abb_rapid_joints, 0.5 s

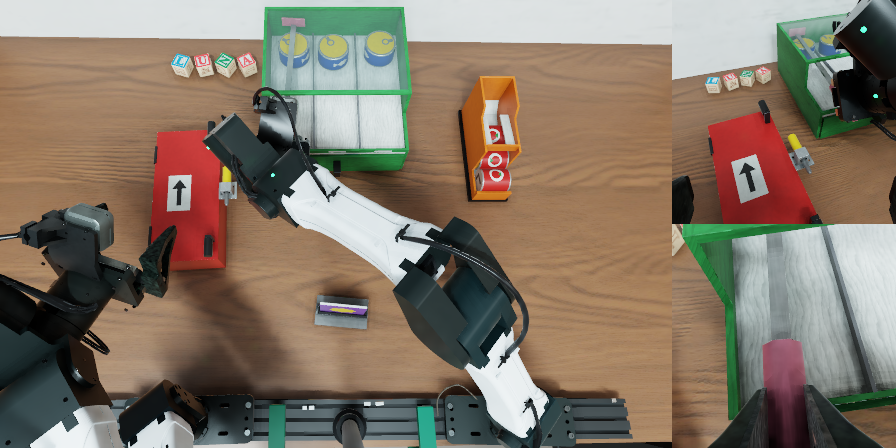R joints 50 131 106 -29 35 40, 444 115 121, 75 -2 -66, -4 -100 -1, 19. L joints 38 38 35 -30 52 27, 247 279 260, 89 -29 -34, -30 -95 1, 94. Camera 72 39 785, 32 -2 -95, 0 -100 3
T_ROB_R: MoveAbsJ [50.0,131.0,106.0,-28.5,35.0,40.0], vmax, fine, tool0;
T_ROB_R: g_MoveTo 18.7;
T_ROB_L: MoveAbsJ [37.5,37.9,35.4,-30.4,52.3,27.1], vmax, fine, tool0;
T_ROB_L: g_MoveTo 93.8;

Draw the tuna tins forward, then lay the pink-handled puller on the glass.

T_ROB_R: MoveAbsJ [53.3,122.8,96.8,-27.7,37.5,43.9], vmax, fine, tool0;
T_ROB_R: g_MoveTo 0.0;
